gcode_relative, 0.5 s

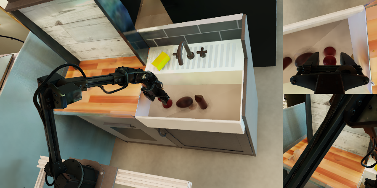R 316 -136 70, -3 1 -100, 20 98 0, 47. Camera 21 -500 792, 34 49 -80, 23 -87 -43

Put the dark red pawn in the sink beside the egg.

G91 G1 X-21.4 Y-1.6 Z69.3 A-0.3 B-1.0 C0.2 S47.1
